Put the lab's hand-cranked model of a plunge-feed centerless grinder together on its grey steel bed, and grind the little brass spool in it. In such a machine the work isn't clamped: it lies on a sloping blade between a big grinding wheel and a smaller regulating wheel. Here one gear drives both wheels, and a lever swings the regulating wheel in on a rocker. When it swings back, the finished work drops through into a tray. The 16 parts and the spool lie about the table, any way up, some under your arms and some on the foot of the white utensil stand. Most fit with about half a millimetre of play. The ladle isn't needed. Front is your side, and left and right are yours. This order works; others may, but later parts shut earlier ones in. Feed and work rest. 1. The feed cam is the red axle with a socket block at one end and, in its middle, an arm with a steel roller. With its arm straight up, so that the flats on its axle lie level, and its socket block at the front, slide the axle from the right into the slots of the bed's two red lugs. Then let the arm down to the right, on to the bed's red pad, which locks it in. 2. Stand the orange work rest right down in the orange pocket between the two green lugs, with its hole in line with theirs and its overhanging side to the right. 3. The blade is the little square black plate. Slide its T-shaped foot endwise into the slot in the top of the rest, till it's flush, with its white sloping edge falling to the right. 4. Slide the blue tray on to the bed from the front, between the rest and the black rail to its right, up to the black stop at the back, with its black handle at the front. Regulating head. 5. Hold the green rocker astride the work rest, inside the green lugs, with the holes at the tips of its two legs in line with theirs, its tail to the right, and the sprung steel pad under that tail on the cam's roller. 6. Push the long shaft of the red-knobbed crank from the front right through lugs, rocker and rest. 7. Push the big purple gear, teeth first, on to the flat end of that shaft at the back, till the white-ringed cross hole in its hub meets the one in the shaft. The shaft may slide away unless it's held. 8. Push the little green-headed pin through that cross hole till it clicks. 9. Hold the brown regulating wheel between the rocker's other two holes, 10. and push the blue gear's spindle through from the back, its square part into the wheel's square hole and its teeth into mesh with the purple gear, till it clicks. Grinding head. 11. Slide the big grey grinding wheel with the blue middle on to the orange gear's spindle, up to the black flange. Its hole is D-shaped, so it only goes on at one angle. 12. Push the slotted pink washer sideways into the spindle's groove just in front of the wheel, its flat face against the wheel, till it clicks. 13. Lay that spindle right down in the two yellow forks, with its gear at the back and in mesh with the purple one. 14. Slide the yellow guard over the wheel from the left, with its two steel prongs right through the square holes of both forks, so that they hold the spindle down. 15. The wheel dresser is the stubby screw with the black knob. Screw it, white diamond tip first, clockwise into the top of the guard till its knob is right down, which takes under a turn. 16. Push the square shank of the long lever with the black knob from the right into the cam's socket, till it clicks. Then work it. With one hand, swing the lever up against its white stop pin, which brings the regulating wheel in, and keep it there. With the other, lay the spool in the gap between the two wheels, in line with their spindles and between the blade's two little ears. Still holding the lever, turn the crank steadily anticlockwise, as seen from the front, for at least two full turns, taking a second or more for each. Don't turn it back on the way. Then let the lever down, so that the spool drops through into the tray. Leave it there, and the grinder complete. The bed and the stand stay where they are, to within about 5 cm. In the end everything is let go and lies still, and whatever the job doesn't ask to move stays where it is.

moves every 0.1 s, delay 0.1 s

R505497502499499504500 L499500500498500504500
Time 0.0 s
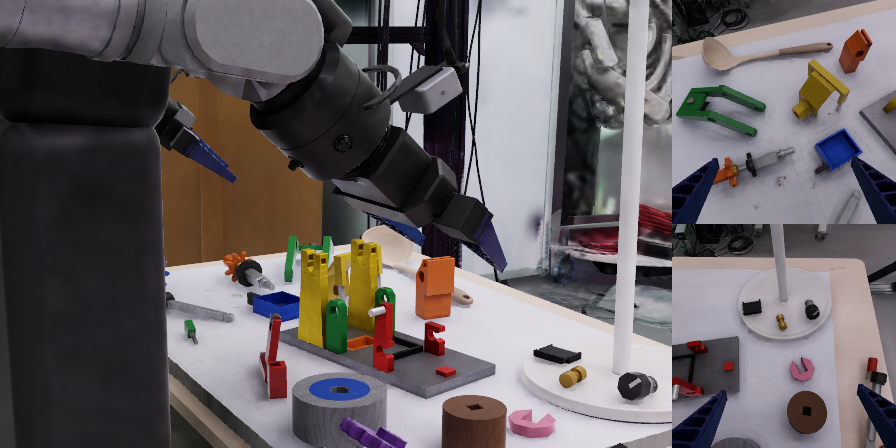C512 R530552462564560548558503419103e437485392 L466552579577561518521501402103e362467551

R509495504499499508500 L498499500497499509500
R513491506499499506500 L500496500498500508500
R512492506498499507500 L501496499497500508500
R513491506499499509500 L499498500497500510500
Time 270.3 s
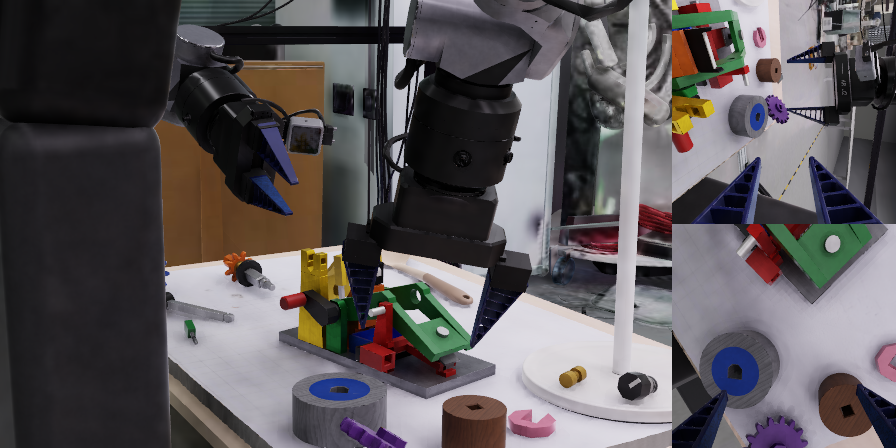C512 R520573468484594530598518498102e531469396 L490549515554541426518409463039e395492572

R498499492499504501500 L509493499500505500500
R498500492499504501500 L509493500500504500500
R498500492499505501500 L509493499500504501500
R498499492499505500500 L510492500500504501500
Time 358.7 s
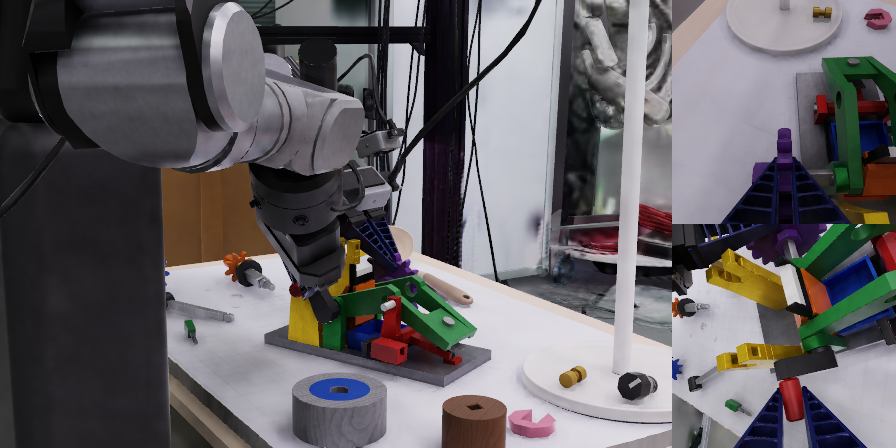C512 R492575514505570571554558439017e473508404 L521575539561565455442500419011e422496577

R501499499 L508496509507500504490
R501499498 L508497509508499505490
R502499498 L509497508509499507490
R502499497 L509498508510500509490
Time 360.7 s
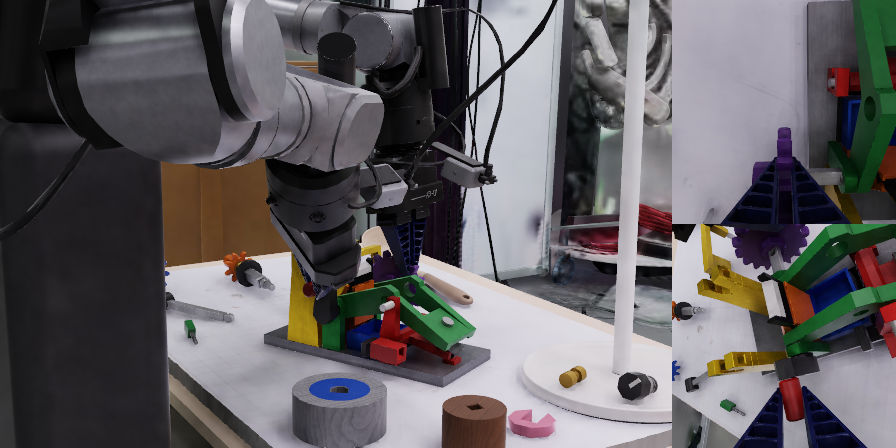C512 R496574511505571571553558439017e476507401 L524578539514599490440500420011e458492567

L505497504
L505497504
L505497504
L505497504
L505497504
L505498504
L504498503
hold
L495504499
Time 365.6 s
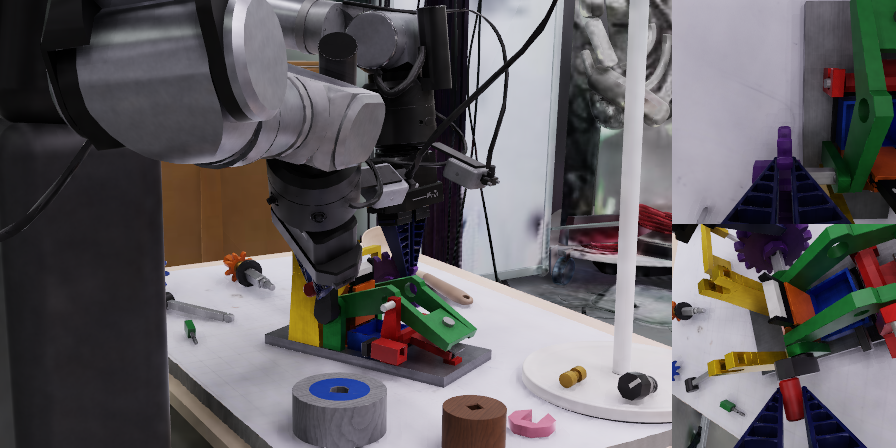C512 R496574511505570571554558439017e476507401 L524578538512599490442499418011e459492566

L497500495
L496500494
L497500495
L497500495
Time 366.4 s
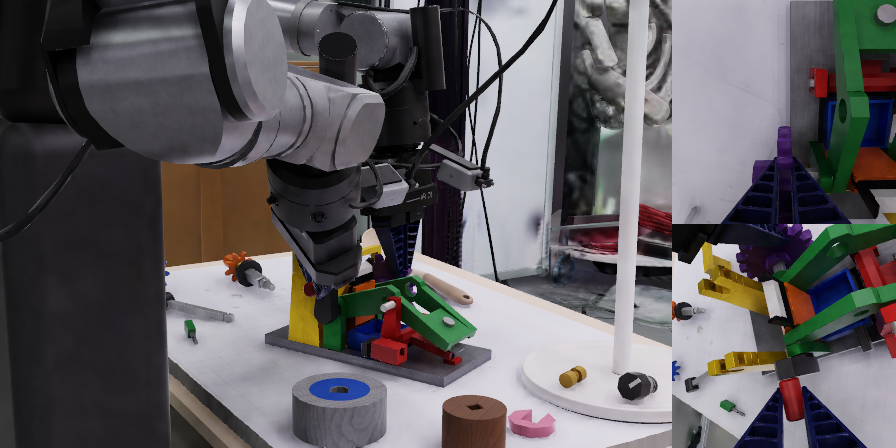C512 R496574511505570571554558439017e476507401 L521578535512599490442499418011e458493566

L499500497
L499500497
L498500497
L497500495
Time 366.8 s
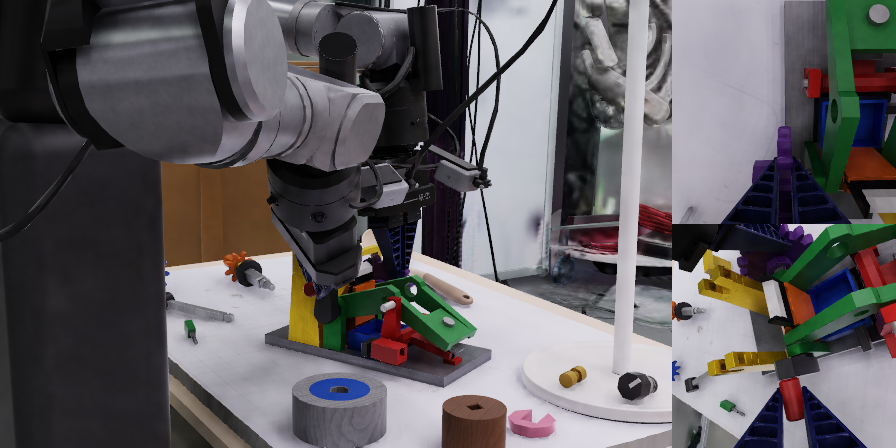C512 R496574511505570571554558439017e476507401 L520578534512599490442499418011e457493566

L497500495
L499500497
L499500497
L498500496
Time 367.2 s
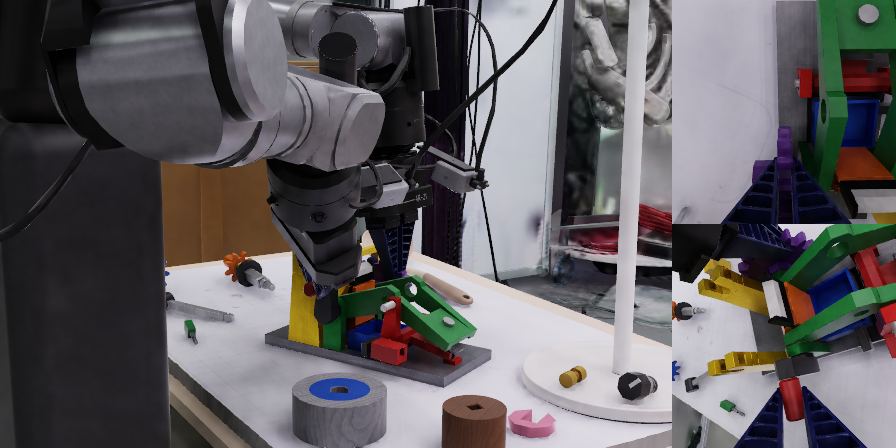C512 R496574511505570571554558439017e476507401 L520578533512599490442499418011e457494566

L498500496
L499500497
L499500497
L499500497
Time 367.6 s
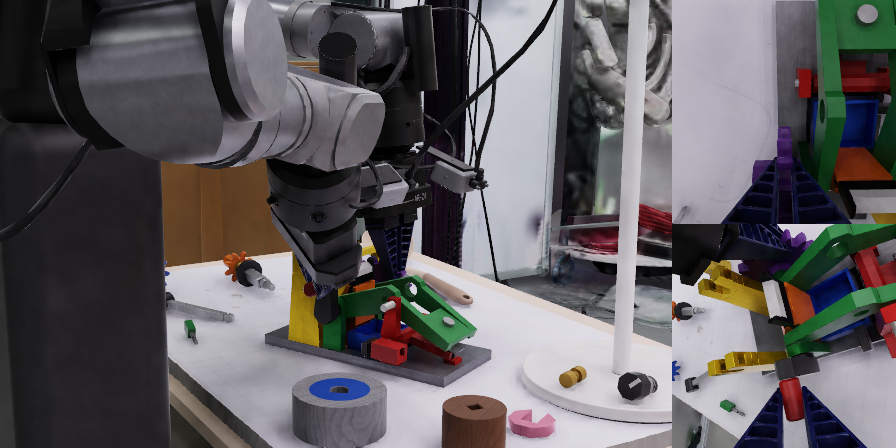C512 R496574511505570571554558439017e476507401 L520578533512599491442499418011e457494566

L499500497
L499500497
L499500497
L499500498
L499500498
L499500498
L499500498
L499500498
L499500498
L499500498
L499500497500502500490
L500500496
L501500494500503500490
L502500493499505500490
R500500499 L503500491499506500490
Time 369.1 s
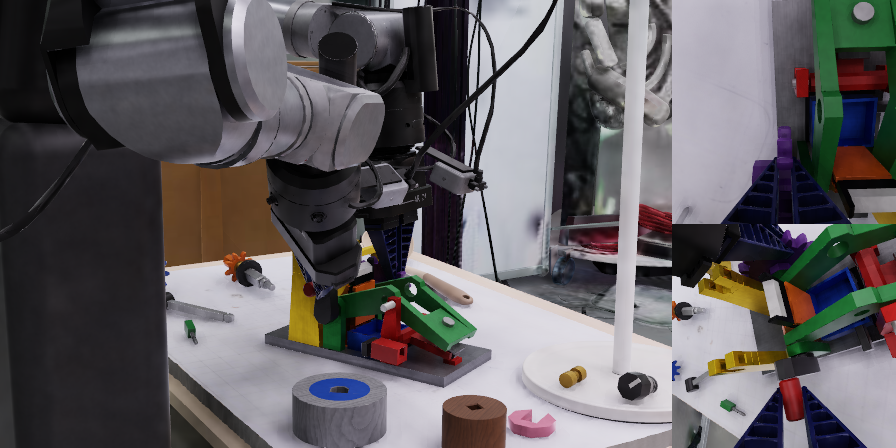C512 R496574511505570571554558439017e476507401 L519578532511599491440500420011e458494566

L504500490499505500490
R499500499 L504499490499504499490
L504499490498504499490
L505499489498505499490
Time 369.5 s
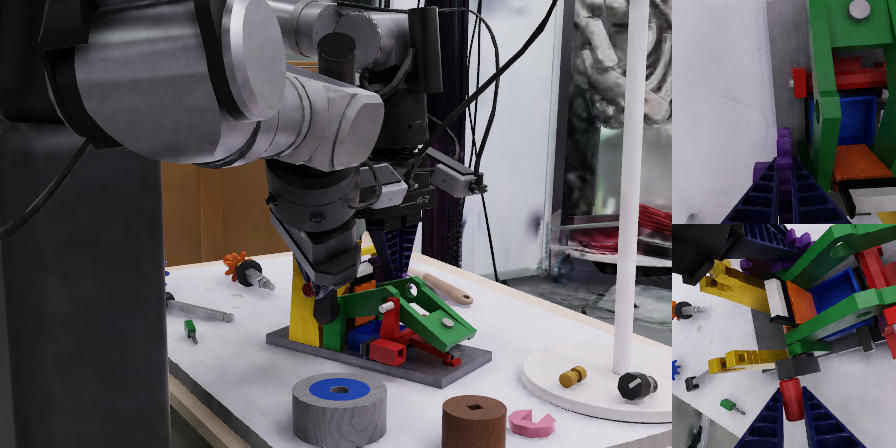C512 R496574511505571571553558439017e476507401 L520579531510599491435499424011e459493565

L505499489499505499490
L505499489499504499490
L505499489498505499490
R500500500 L505499489498505499490
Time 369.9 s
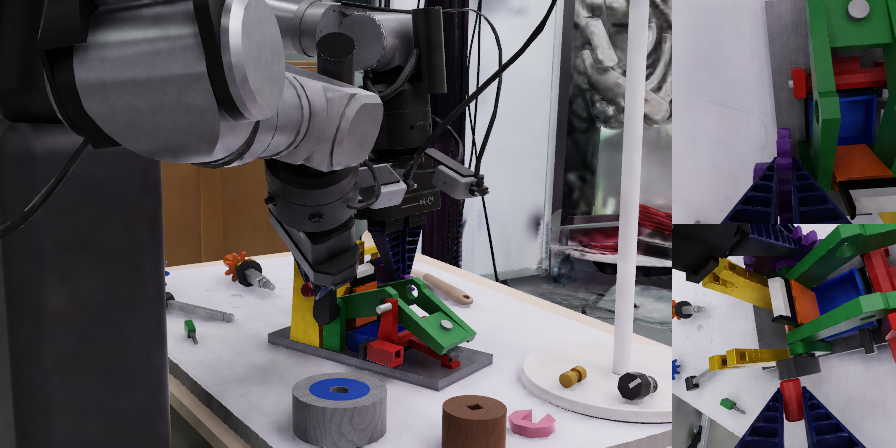C512 R496574511505571571553558439016e476507401 L521579530510599490431500427011e460493564

L505499488498505499490
L505499489498503499490
L505498489498503499490
R500500499 L505498488499504499490
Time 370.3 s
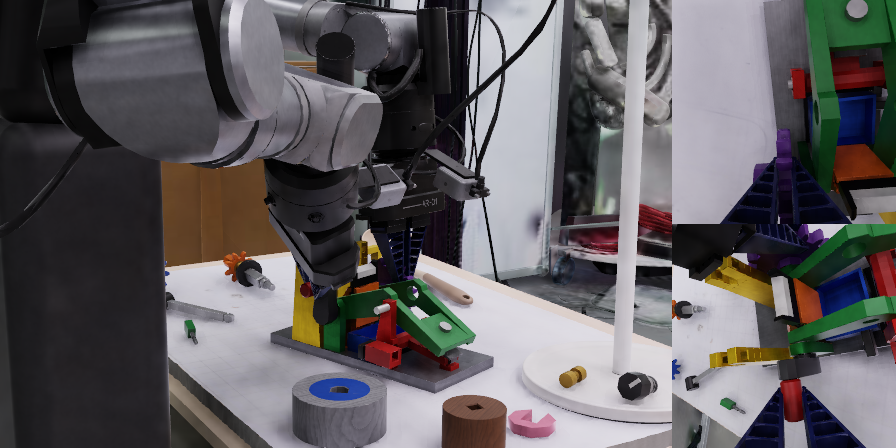C512 R495574511505571571553558439016e476507401 L522579529509599490428499431011e462492563

L505498489499503499490
L504498490498503499490
L504498491498503499490
L504498491498502499490
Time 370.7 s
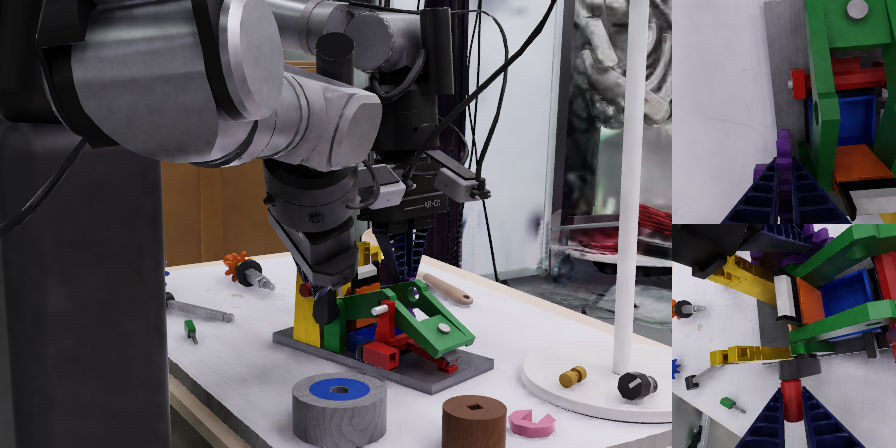C512 R495574510505571571553558439015e476507401 L522579528508599490426499433011e463492562

L504498492
L503498492
L503498492
L504498492
L504498492
L503498492
L503498492
L503498492
L503498493
L503498493
L503498492
L503498492
L501499496499501500514
L499500499500500501513
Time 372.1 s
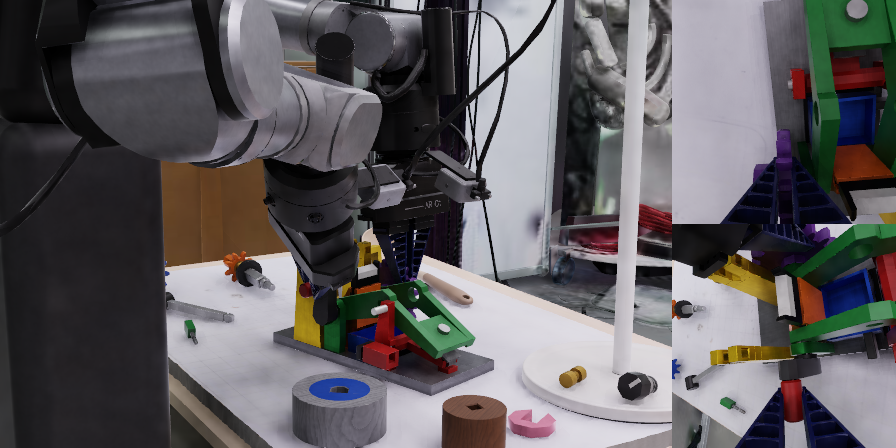C512 R495574510505571571553558439015e476507401 L522579527508599489425499434013e463492562

L499494499500500501510
L500489504
L500486504500499499500
L501485504
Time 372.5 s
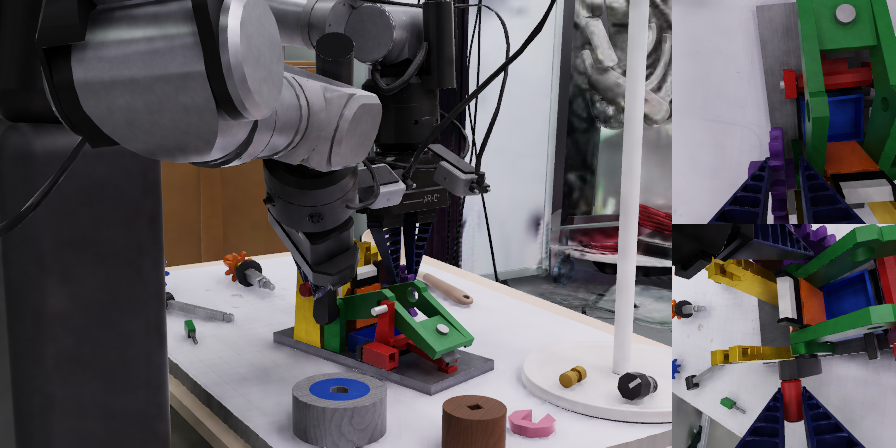C512 R495574510505570571554558439015e476507401 L521575526507599488425498434024e463491563

L501484505
L501488504
L504489506499491500500
L503488507497482501500
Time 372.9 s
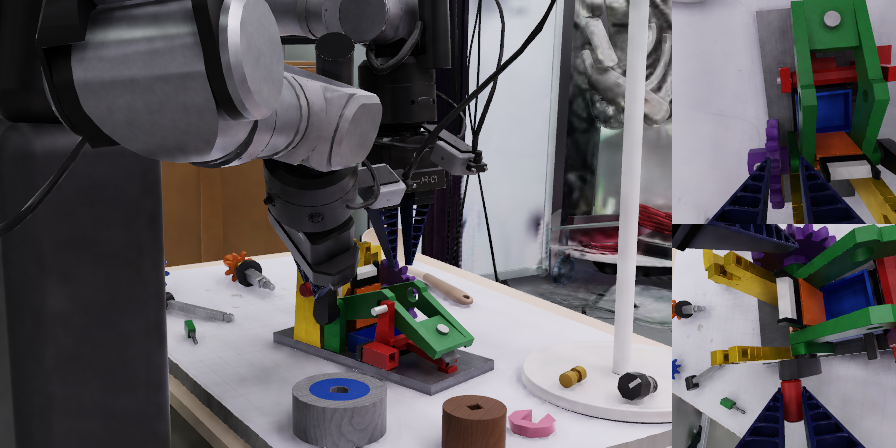C512 R495574510505570571554558439015e476507401 L521570526507599487428496430024e462490566

R499500501 L503488509497480501500
R498500502 L502489509497481501500
R495500504 L502490511496481501500
R493501506 L502491513496480502500
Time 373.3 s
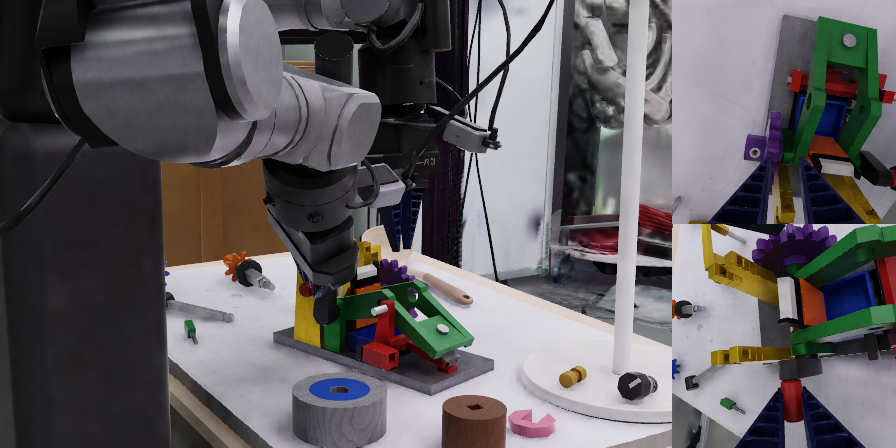C512 R495574511505571571554558439015e475507401 L521566527509598483448490415024e460490567

R493502506 L503492514497480502500
R493502506 L504492514496481502500
R495502504 L503493515496481502500
R496502503 L503494517497480503500
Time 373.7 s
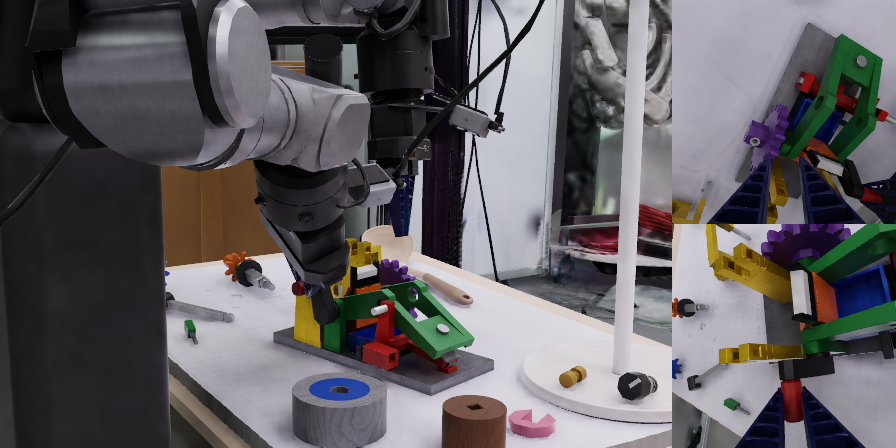C512 R493574513505570571554558439015e474508403 L521562531510597479477481404024e457491570

R497501502 L502494516496481503500
R498501501 L502495516496481503500e491505502
L499496517496480503500e489505502
L497496514496480504500
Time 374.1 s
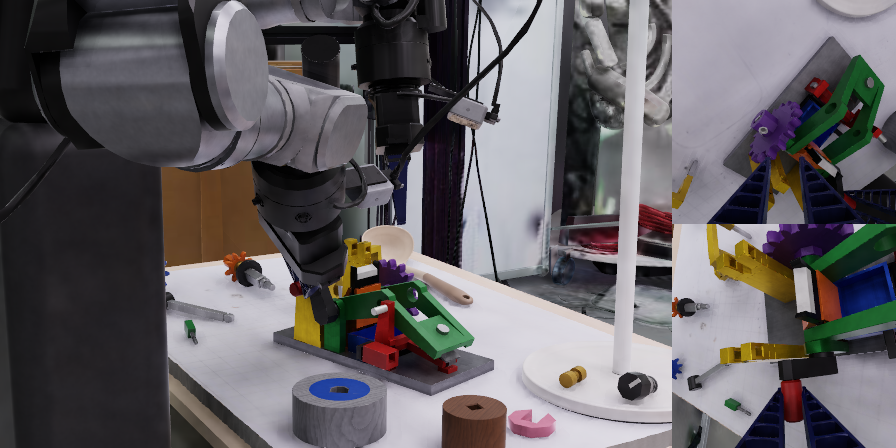C512 R492575513505570571554558439015e473508403 L521560535512596475505474404024e453492571

L495497514496481504500
L494497513496481504500
L492498513496481504500
L492498513496481504500
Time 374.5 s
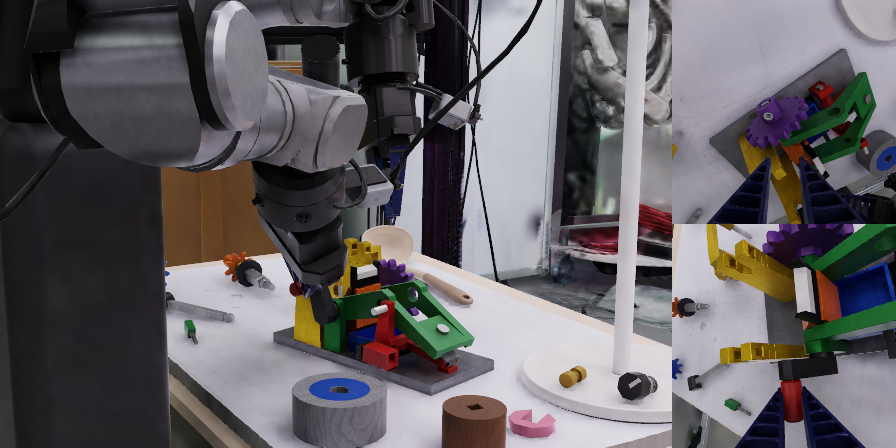C512 R492575513505570571554558439015e473508403 L518559538513595471532468411024e448493572

L491499512496481504500
L491499512496481505500
L490500511496481505500
L491500511496482505500
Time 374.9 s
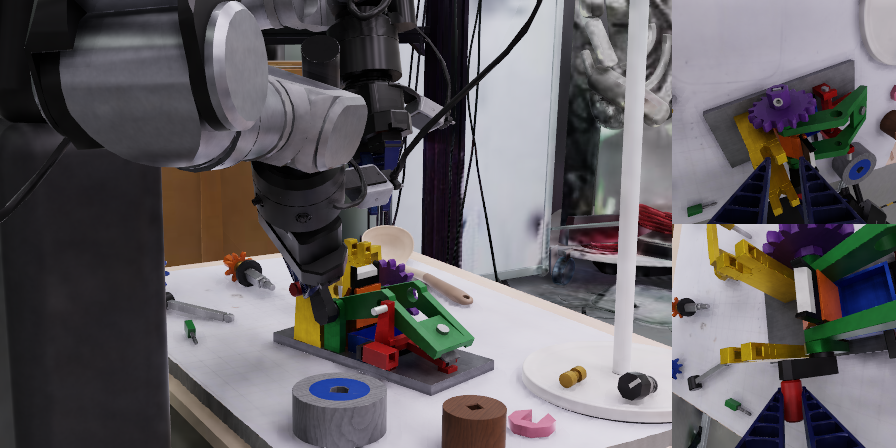C512 R492575514505570571554558439015e473508403 L514558540514594468555465424024e443495573

L490500510496482505500
L490499511496481505500
L489500510495482506500e484499506
L490500510495482506500e484498506
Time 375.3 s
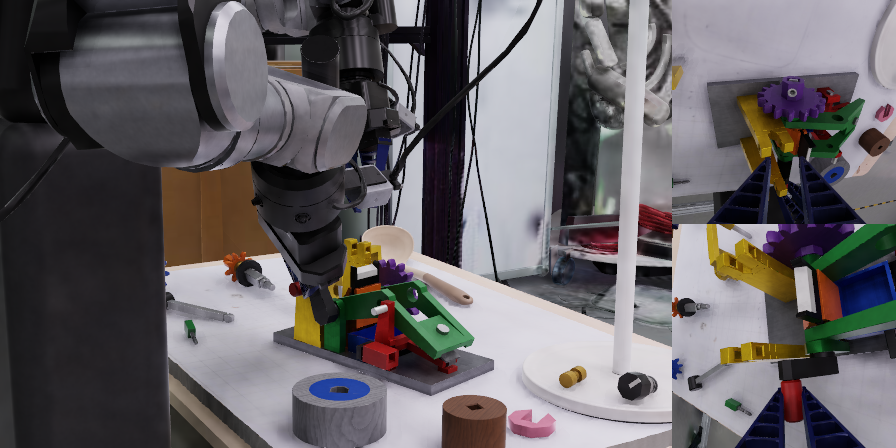C512 R492575514505570571554558439015e473508403 L509558542516592463577465447024e436497574

L491501511496482506500
L490501510496482506500
L490500510496482506500
L489500510496482507500
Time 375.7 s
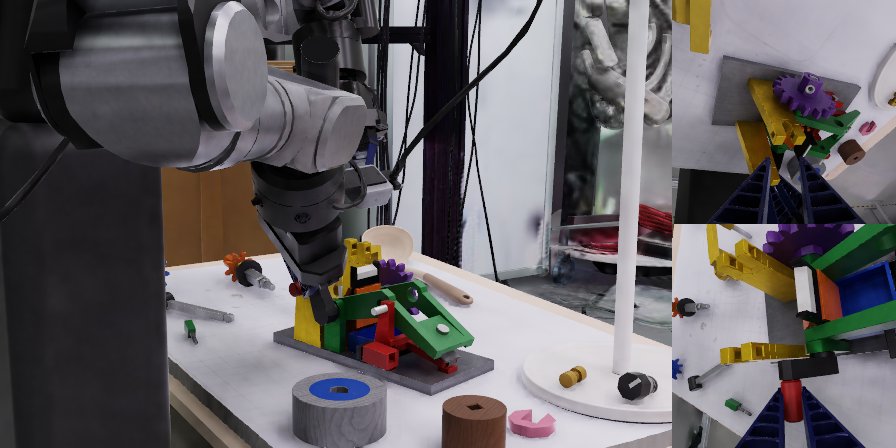C512 R492575514505570571554558439015e473508404 L505557543517590460590469468024e430497575

L489501510495482507500
L490501509496483506500
L494501508498489504500
L495501507498490504500
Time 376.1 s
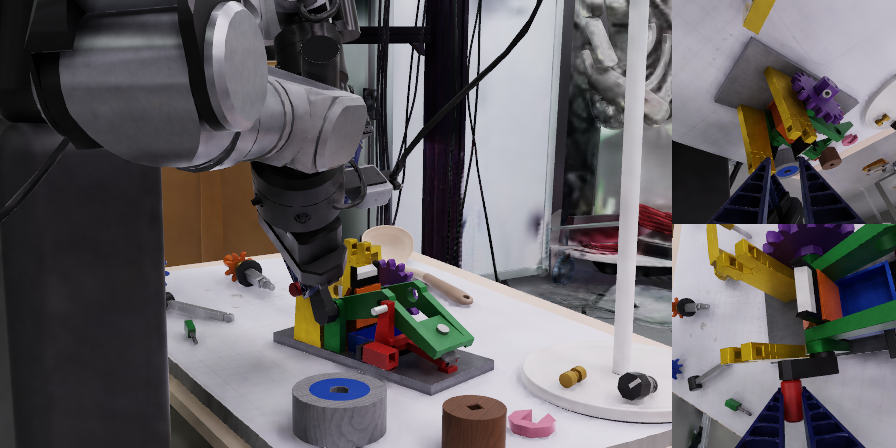C512 R492575514505570571554558439015e473508404 L501557544518589457597477493024e424498574

L493501508497488505500
L492502508498489505500
L494502508498490504500
L494501508498490504500
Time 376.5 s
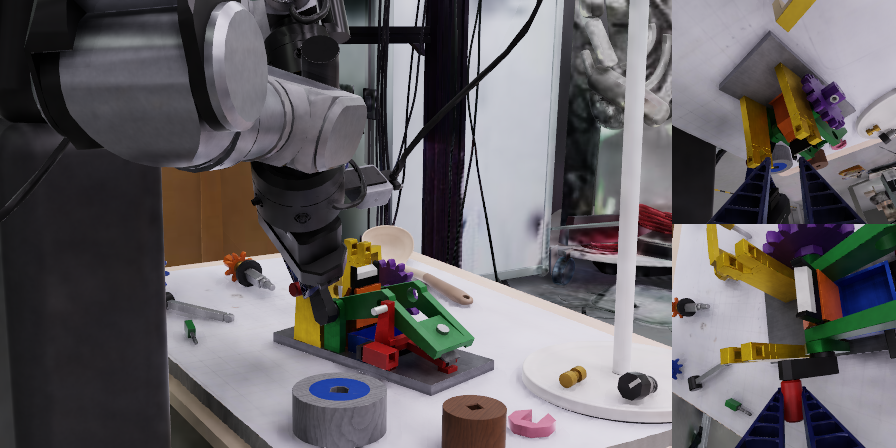C512 R492575514505570571554558439015e473508404 L498557545519587455598483509024e421499573

L494501508498490504500e491497503
L495501507499492504500
L496502507499493503500
L496502506499493503500
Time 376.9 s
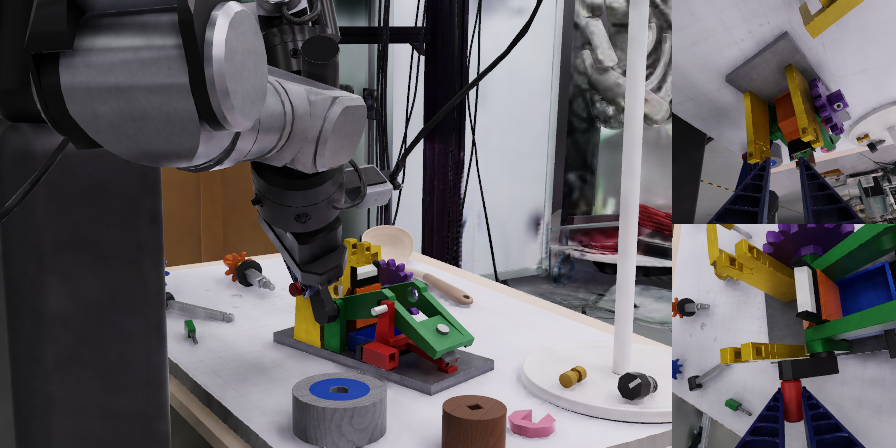C512 R492575514505570571554558439015e473508404 L496557546519587454597489520024e418499573

L496502507499492503500
L496501506499493503500
L496502506499493503500
L498501506500495502500
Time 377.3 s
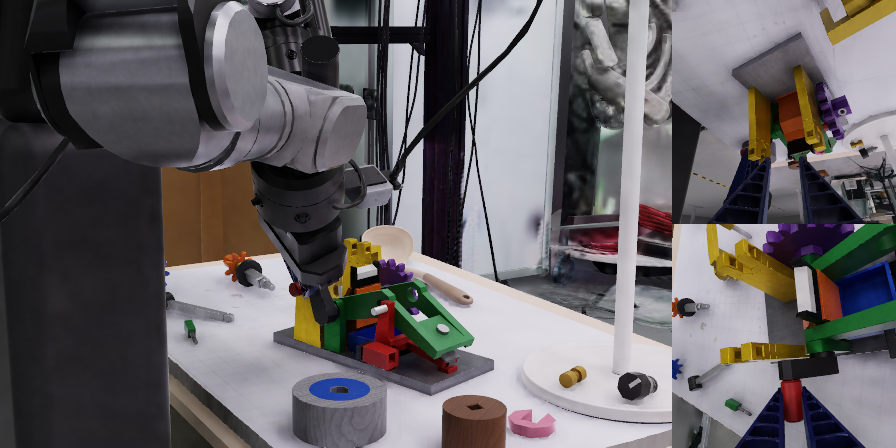C512 R492575514505570571554558439015e473508404 L494558546520586453595494530024e416499572

L497501506499495502500
L497501506499494503500
L496503506499493504500
L496503506499493504500
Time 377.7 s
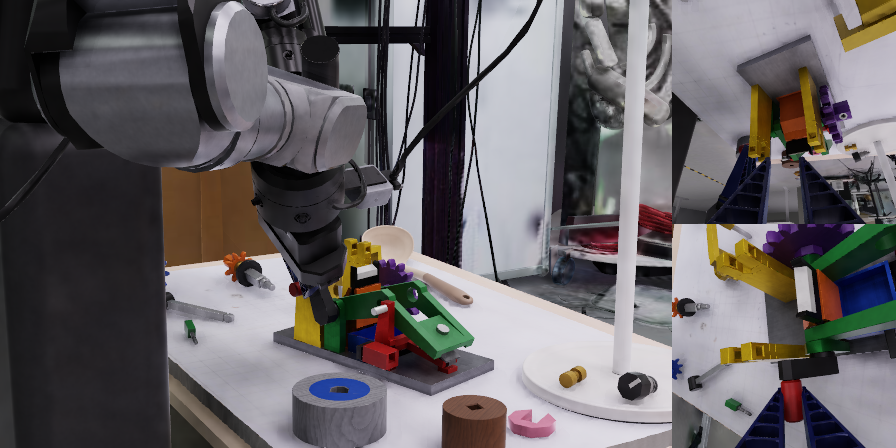C512 R492575514505570571554558439015e473508404 L493558547520585452593499537024e414499572

L495502506498493504500
L497502505499495502500
L499502505
L500502505
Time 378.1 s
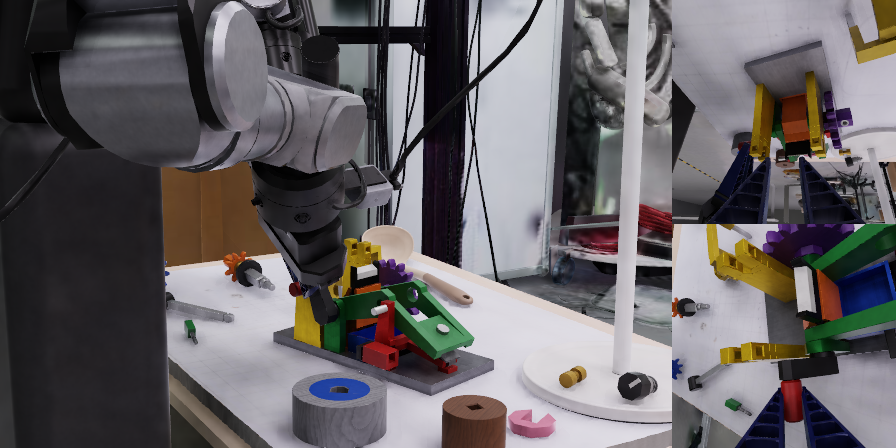C512 R492575514505570571554558439015e473508404 L491558547520585451590503543024e413499571

L501501505
L501501505
L501501505
L501501505
L501501505
L501501504
L500501503
